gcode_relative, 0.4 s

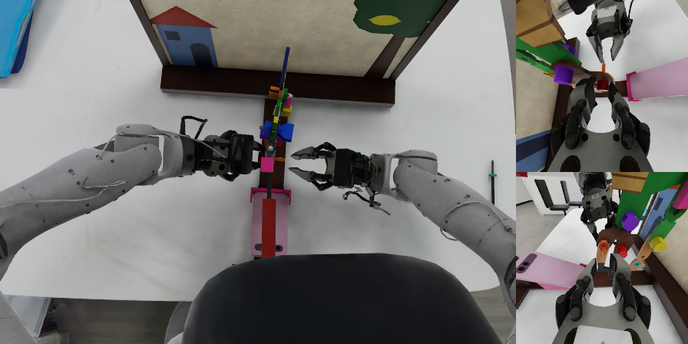R 373 -39 137, 12 99 -4, 99 -11 6, 22. L 381 33 146, 10 -87 -49, -96 4 -28, 19. Camera 193 31 1072, 17 0 -99, 1 -100 0

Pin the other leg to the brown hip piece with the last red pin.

T1 G91 G1 X0.7 Y-11.3 Z9.8 A-1.5 B-16.7 C1.0 S0.0
T2 G91 G1 X0.0 Y0.0 Z0.0 A0.0 B0.0 C0.0 S0.0
